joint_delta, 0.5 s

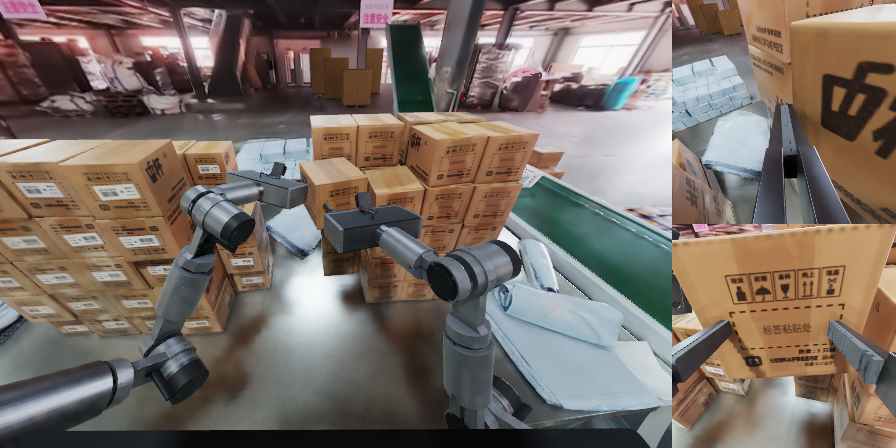R joints 138 -114 -107 -106 -8 81 6, 598 -19 478, 91 37 -21, 35 -93 -10, 76. L joints -130 -106 128 -107 12 80 -17, 721 104 480, 89 -35 -30, -38 -92 -6, 0. Torso joints 651. Base. Head 0 36. Camera 141 -1 754, 81 0 -58, 0 -100 0

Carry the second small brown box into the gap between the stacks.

R463521482505516462507501 L546515509484520471497500 B500500500
